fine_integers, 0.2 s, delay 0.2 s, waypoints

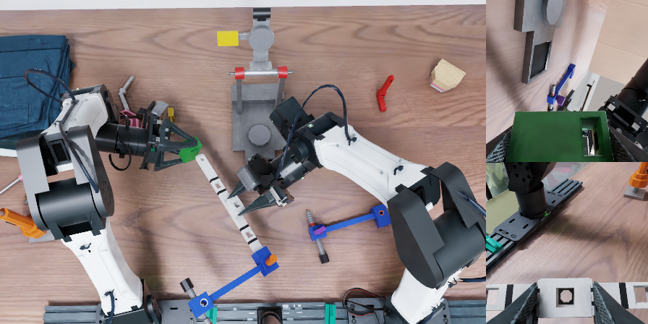R 205 64 139, -48 80 -34, 86 52 1, 34. L 329 166 106, -3 -93 -35, 22 -35 91, 54. Camera 22 55 891, 33 0 -94, -1 -100 0
20496,6357,13928,-9697,-17322,-6861,3388,32877,16636,10587,19266,1976,-1790,5369

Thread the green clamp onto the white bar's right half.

20346,6329,13679,-9686,-17260,-6834,0,32281,15868,11988,19535,1497,-1336,4350
